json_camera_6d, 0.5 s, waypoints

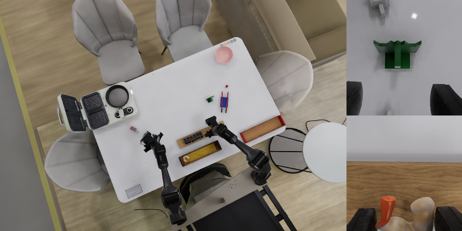R 264 107 1447, -5 8 100, 91 -41 8, 43. L -149 156 1380, -34 -22 91, 70 -70 10, 48. Camera 1497, -1 -15 -99
{"right": {"position": [0.264, 0.107, 1.447], "rotation": [-0.419, -0.906, 0.052, 0.906, -0.414, 0.083], "gripper": 0.043}, "left": {"position": [-0.149, 0.156, 1.380], "rotation": [-0.621, -0.677, -0.394, 0.705, -0.703, 0.097], "gripper": 0.048}}

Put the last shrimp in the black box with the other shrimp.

{"right": {"position": [0.233, 0.143, 1.384], "rotation": [-0.397, -0.918, 0.003, 0.904, -0.391, 0.176], "gripper": 0.039}, "left": {"position": [-0.148, 0.156, 1.380], "rotation": [-0.620, -0.677, -0.398, 0.706, -0.702, 0.096], "gripper": 0.048}}
